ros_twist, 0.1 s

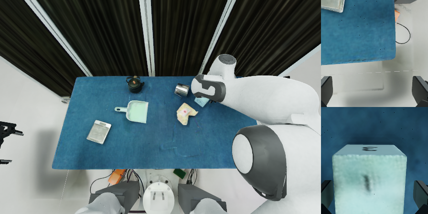R 608 -251 63, -1 -1 -100, -64 -77 1, 85. L 237 521 314, 0 0 -100, -100 3 0, 85. Camera 195 1 845, 39 1 -92, 5 -100 1

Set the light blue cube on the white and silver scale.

right_twist: {linear: {x: 0.000, y: 0.000, z: 0.000}, angular: {x: 0.00, y: 0.00, z: 0.00}}
right_gripper: {position: 0.085}
left_twist: {linear: {x: 0.000, y: 0.000, z: 0.000}, angular: {x: 0.00, y: 0.00, z: 0.00}}
left_gripper: {position: 0.085}
